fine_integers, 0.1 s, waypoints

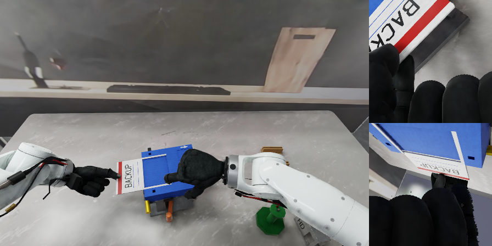R 371 1 186, -23 47 -85, -50 -81 -31, 46, tips -9 -120 189, 6 -175 197, 2 -129 114, 45 -151 89, 21 -128 75. L 438 201 130, 23 -97 1, 0 -1 -100, 0, tips -10 158 195, -14 155 184, -16 130 115, -2 131 104, 11 127 98. Camera 86 -10 711, 72 0 -70, 1 -100 1
37075,133,18588,-26015,6273,4897,4627,-855,-12045,18908,578,-17501,19665,196,-12941,11380,4472,-15083,8889,2104,-12755,7488,43773,20133,13008,-2532,20882,-21102,0,-1037,15752,19545,-1401,15466,18429,-1611,13038,11539,-207,13131,10412,1145,12722,9751

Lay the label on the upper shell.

37055,148,18573,-25908,6260,4771,4949,-794,-12099,18886,620,-17419,19624,201,-12940,11385,4470,-15082,8886,2101,-12757,7484,43867,19551,12998,-2436,20757,-21177,43,-1102,15696,19588,-1442,15543,18483,-1612,13039,11539,-208,13131,10411,1140,12724,9743
